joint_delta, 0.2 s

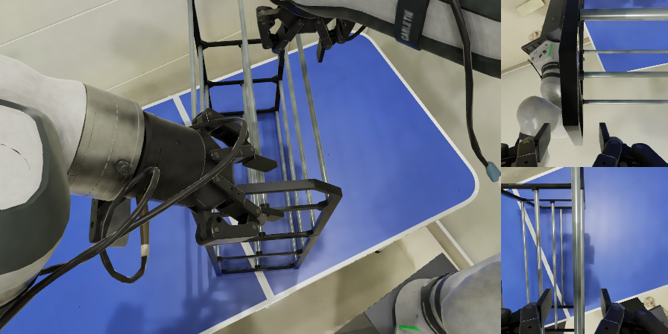R joints -6 -19 11 -121 3 102 32, 456 -253 413, 0 0 -100, -48 -88 0, 59. L joints 1 -29 -22 -127 -58 87 -75, 271 -64 493, -36 -66 -66, 88 -48 -1, 59. Camera 143 47 918, 35 -23 -91, -55 -84 0

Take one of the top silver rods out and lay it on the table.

R500495500497500501499499 L504501499501500498501499
